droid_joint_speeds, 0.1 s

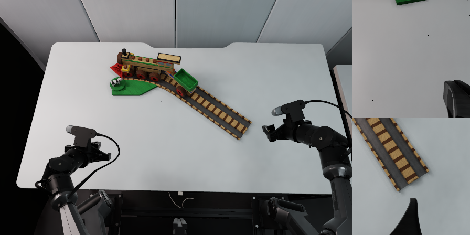R joints -12 67 -42 22 45 -46, 272 -295 199, 49 19 -85, 33 -94 -2, 74. L joints 34 50 -23 -43 46 71, 198 313 174, 56 -10 -82, -17 -98 0, 0. Camera -5 37 954, 37 1 -93, 2 -100 0

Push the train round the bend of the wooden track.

[-0.47, -0.58, 0.55, 0.10, 0.08, -0.19, 0.25, 0.00, 0.00, 0.00, 0.00, 0.00, 0.00, 1.00]
